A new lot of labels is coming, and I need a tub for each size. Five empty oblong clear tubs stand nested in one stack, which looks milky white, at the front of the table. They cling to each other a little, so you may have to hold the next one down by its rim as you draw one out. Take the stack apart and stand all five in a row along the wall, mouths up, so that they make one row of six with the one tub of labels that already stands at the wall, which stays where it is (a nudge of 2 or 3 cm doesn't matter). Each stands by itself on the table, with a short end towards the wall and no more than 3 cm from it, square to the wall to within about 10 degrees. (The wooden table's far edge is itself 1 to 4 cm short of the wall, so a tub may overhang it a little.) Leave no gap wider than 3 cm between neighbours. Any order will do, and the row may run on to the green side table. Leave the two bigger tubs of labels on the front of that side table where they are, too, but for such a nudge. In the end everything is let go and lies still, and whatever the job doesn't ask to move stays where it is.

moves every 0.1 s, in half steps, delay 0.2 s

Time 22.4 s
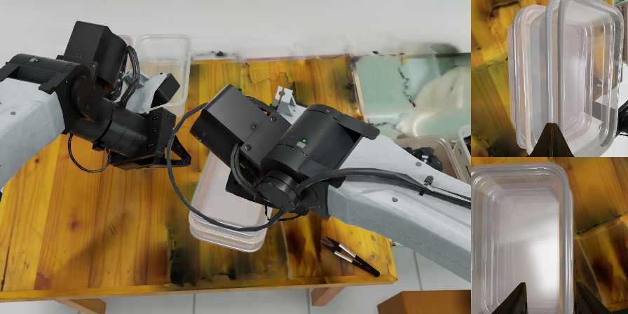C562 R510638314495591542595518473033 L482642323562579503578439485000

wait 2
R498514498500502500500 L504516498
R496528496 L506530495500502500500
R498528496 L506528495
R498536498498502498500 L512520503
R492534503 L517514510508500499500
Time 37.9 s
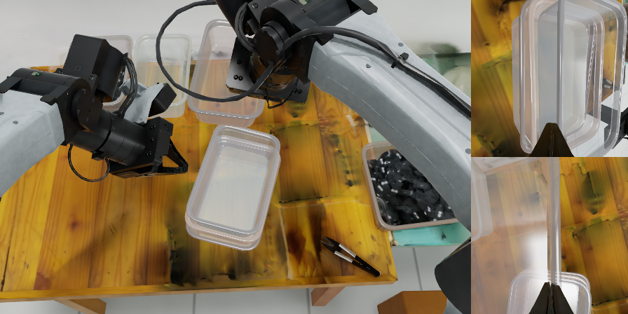C562 R508627350491588547597517486001 L480646322561579504578440486000

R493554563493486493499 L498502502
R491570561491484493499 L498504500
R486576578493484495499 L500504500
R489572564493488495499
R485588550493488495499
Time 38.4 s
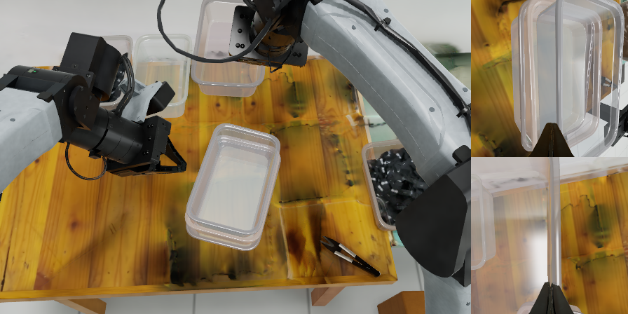C562 R509630366490588547599515493001 L480646322562579503578439485000

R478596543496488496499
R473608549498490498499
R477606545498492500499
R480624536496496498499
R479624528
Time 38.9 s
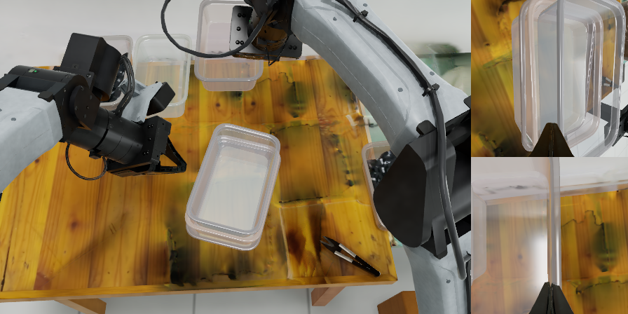C562 R508639372489588547599513498001 L480646322562579503578439485000

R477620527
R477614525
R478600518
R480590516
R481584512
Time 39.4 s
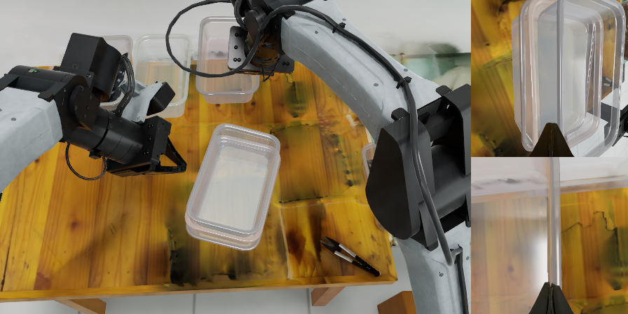C562 R507652375490588546599513498001 L480646322562579503578439485000

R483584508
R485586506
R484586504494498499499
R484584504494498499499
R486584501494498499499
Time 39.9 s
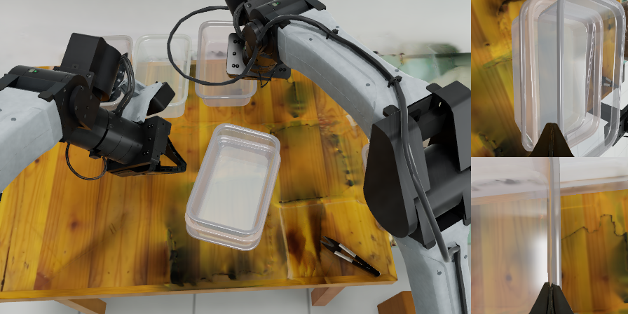C562 R506655376489587547599513498001 L480646322562579503578439485000

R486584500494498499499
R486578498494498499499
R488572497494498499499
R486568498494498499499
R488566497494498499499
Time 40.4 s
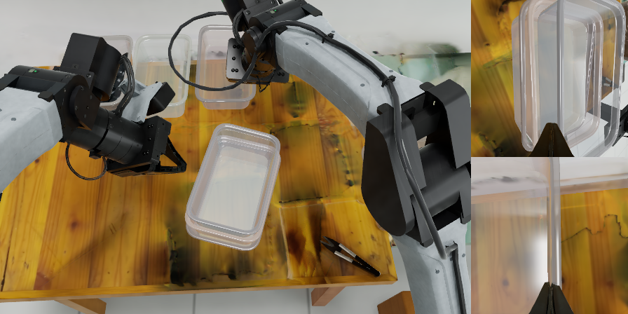C562 R506658377489587547599513498001 L480646322562579503578439485000

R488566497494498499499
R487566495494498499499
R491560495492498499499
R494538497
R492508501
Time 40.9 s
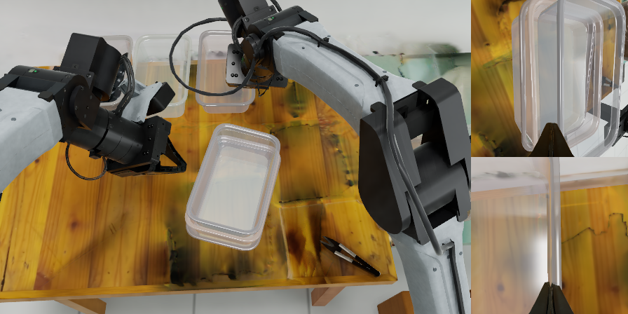C562 R506665376490589545599512498001 L480646322562579503578439485000

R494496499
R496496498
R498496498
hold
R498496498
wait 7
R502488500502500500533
